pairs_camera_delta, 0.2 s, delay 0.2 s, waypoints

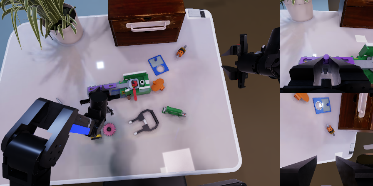R 308 -118 554, -22 -27 94, -16 -94 -31, 39. L -181 -25 707, -13 -66 74, 99 -16 3, 13. Camera 759, -2 -30 -95

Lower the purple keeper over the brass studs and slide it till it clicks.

R: position x=+0 y=-1 z=+0 rotation rx=+0.2 ry=-0.1 rz=-0.2 grip=-1 | L: position x=+0 y=+3 z=+9 rotation rx=+0.1 ry=-0.2 rz=+0.0 grip=-13
